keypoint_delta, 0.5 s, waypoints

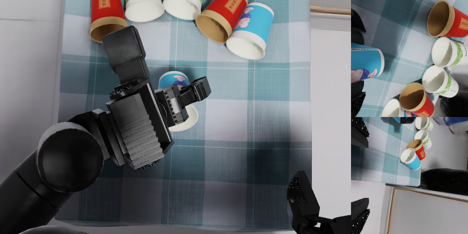R 226 759 97, -8 58 81, 99 -2 12, 82. L -1 866 232, 20 88 42, 92 -32 23, 61. Camera 932, 0 98 22, 100 0 0

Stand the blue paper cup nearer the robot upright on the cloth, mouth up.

L493492527502516462528513426
